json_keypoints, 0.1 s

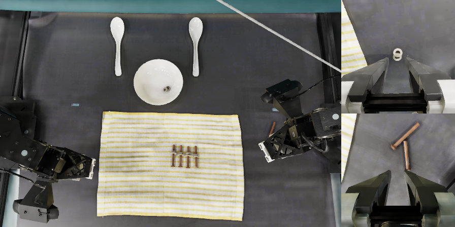R -29 -262 66, 1 0 -100, 42 -91 1, 18. L -89 261 35, -1 -1 -100, 13 99 -1, 24. Camera -162 6 797, 27 1 -96, 2 -100 -1
{"right": {"points": [-29.7, -261.5, 186.4, -36.6, -244.8, 66.3, -20.6, -278.9, 66.5]}, "left": {"points": [-88.1, 261.6, 155.3, -86.3, 282.4, 35.1, -92.1, 238.7, 35.5]}}

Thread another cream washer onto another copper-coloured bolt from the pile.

{"right": {"points": [-26.4, -270.2, 181.7, -33.5, -253.2, 61.6, -16.9, -287.7, 61.9]}, "left": {"points": [-88.1, 261.5, 155.4, -86.2, 282.8, 35.2, -92.2, 238.2, 35.6]}}
